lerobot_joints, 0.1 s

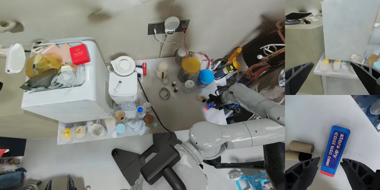R joints -34 34 -19 -100 157 34 -22, 63 -554 21, 11 10 -99, -96 -23 -14, 48. L joints 125 -77 -163 -123 -27 29 -77, 252 407 258, 89 -37 -25, -38 -92 -1, 79. Camera 124 19 1033, 28 -21 -94, -61 -79 0
{"right_j1.pos": -33.8, "right_j2.pos": 33.7, "right_j3.pos": -19.5, "right_j4.pos": -100.1, "right_j5.pos": 157.1, "right_j6.pos": 33.7, "right_j7.pos": -22.3, "right_grip.pos": 60, "left_j1.pos": 124.7, "left_j2.pos": -77.2, "left_j3.pos": -163.2, "left_j4.pos": -123.4, "left_j5.pos": -26.9, "left_j6.pos": 28.8, "left_j7.pos": -77.2, "left_grip.pos": 100}

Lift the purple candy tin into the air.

{"right_j1.pos": -33.8, "right_j2.pos": 33.7, "right_j3.pos": -19.5, "right_j4.pos": -99.8, "right_j5.pos": 156.8, "right_j6.pos": 33.8, "right_j7.pos": -21.9, "right_grip.pos": 63, "left_j1.pos": 124.7, "left_j2.pos": -77.2, "left_j3.pos": -163.2, "left_j4.pos": -123.4, "left_j5.pos": -26.9, "left_j6.pos": 28.8, "left_j7.pos": -77.2, "left_grip.pos": 100}
